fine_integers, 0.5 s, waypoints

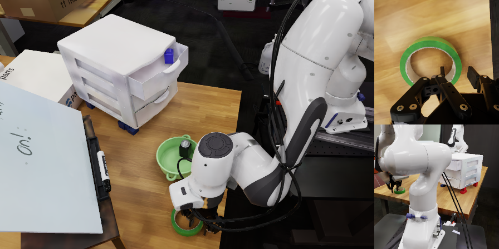R 484 418 22, 7 12 -99, -86 50 0, 45. Camera 516 707 789, 1 -67 -74, -100 -1 0
48419,41775,2182,-15046,26183,1011,4502

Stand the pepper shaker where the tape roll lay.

48237,41681,2411,-15058,26213,1052,4499
